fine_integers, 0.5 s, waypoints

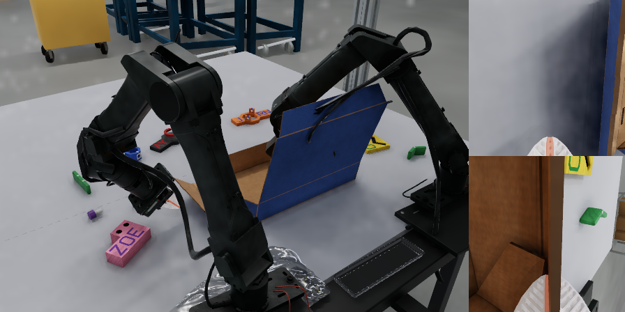R 223 -180 74, -4 -84 -54, -3 -54 84, 2. L 305 273 46, 1 -64 -77, -7 -76 64, 0. Camera -404 589 625, 71 -48 -51, -56 -83 0
22288,-18036,7449,21385,-532,-262,249,30535,27265,4638,24412,-814,394,0

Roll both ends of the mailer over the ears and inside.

22259,-18038,7448,21388,-533,-268,27,29278,21033,6304,23122,-368,-245,4000
